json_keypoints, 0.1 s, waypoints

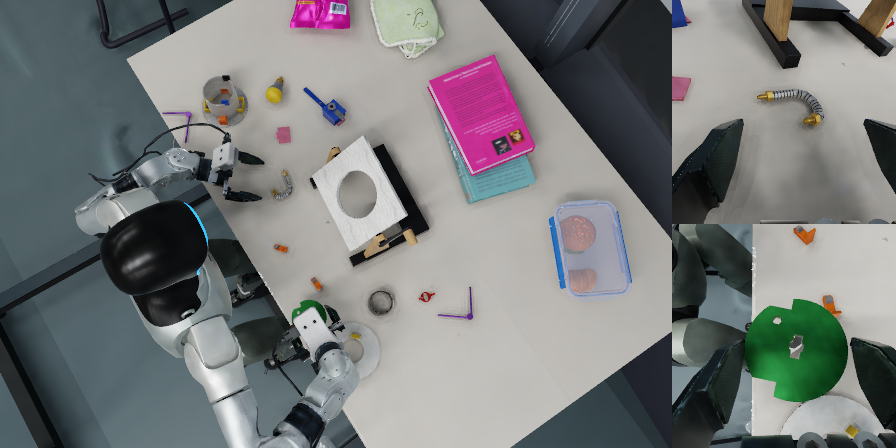R 158 -160 75, 3 72 -70, 100 -2 2, 70. L 217 161 38, 75 -55 -37, -51 -83 21, 83. Camera 157 -260 1229, 12 20 -97, 85 -53 0
{"right": {"points": [154.2, -245.8, 158.2, 112.6, -158.7, 73.8, 203.0, -160.9, 75.4]}, "left": {"points": [127.8, 227.0, 82.5, 191.0, 117.8, 48.4, 243.9, 203.9, 27.1]}}

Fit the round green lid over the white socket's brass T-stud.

{"right": {"points": [153.0, -228.4, 154.4, 117.6, -141.4, 70.1, 195.7, -143.9, 71.0]}, "left": {"points": [127.9, 226.9, 82.6, 191.0, 117.7, 48.6, 243.9, 203.7, 27.2]}}
